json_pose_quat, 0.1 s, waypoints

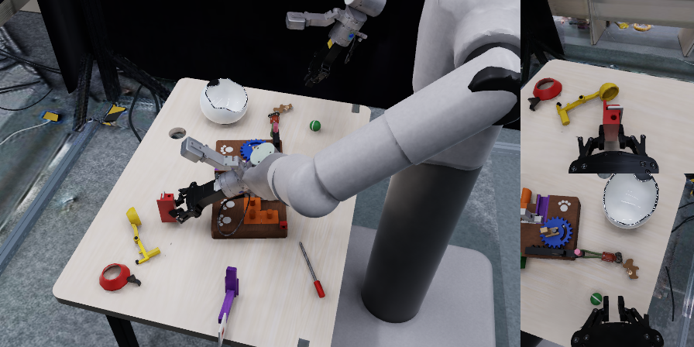R 313 -288 148, 44 15 -89, 33 -94 1, 14. L 543 140 50, 82 25 -51, 29 -96 0, 21. Camera 167 853 984, 17 -67 -72, -97 -24 0
{"right": {"position": [0.313, -0.288, 0.148], "rotation": [0.035, -0.957, -0.166, -0.237], "gripper": 0.014}, "left": {"position": [0.543, 0.140, 0.050], "rotation": [0.071, -0.860, -0.127, -0.490], "gripper": 0.021}}

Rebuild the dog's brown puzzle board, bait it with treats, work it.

{"right": {"position": [0.327, -0.246, 0.142], "rotation": [0.041, -0.953, -0.161, -0.253], "gripper": 0.013}, "left": {"position": [0.538, 0.138, 0.071], "rotation": [0.063, -0.864, -0.151, -0.476], "gripper": 0.000}}
